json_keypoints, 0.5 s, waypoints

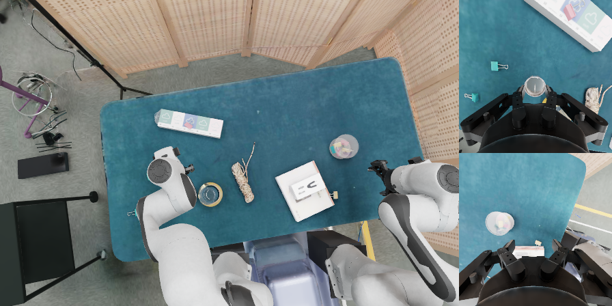R 334 -303 211, 0 0 -100, -93 -36 0, 85. L 408 422 110, 2 0 -100, 31 -95 0, 45. Camera 351 231 1181, 12 -1 -99, -6 -100 0
{"right": {"points": [333.6, -303.1, 331.0, 382.8, -284.6, 211.1, 284.9, -322.1, 210.9]}, "left": {"points": [405.5, 421.7, 229.7, 417.7, 391.0, 109.8, 397.6, 453.2, 109.6]}}

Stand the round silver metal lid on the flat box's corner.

{"right": {"points": [333.6, -303.1, 331.1, 382.7, -284.6, 211.1, 284.9, -322.0, 211.0]}, "left": {"points": [430.5, 282.6, 254.3, 433.5, 270.3, 134.3, 425.3, 294.2, 134.3]}}
